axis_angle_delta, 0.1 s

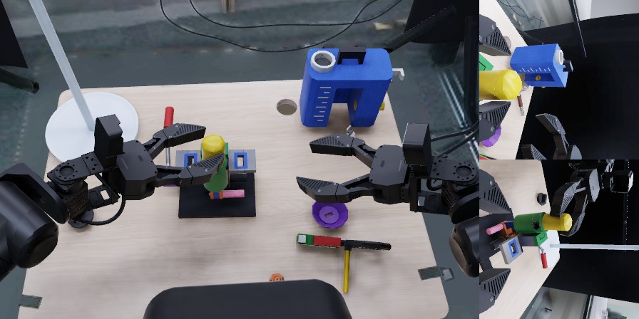R 458 -141 186, 39 85 -34, 91 -42 0, 73. L 494 26 204, 46 -85 -26, -88 -47 -1, 61. Camera 19 0 906, 54 -3 -84, -5 -100 0

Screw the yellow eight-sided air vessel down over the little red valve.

right position: 0.0 0.0 0.0; rotation: 0.41 -0.90 0.12 0.1; gripper: 7.4
left position: -0.7 -0.3 0.1; rotation: -0.04 0.00 1.00 12.6; gripper: 6.2
